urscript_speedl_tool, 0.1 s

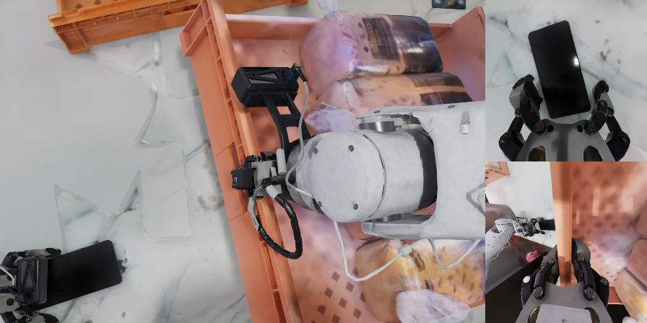R 2 664 148, -48 85 20, 87 45 20, 18. L -326 958 19, 67 74 10, 6 8 -99, 103. Camera 970, 0 97 24, 100 0 0

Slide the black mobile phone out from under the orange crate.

speedl(in_tool([-0.023, -0.010, 0.076, -0.14, 0.00, -0.04]), a=5) # right
rq_move(254) # right
speedl(in_tool([0.072, -0.003, -0.070, 0.00, 0.00, 0.00]), a=5) # left
rq_move(33) # left
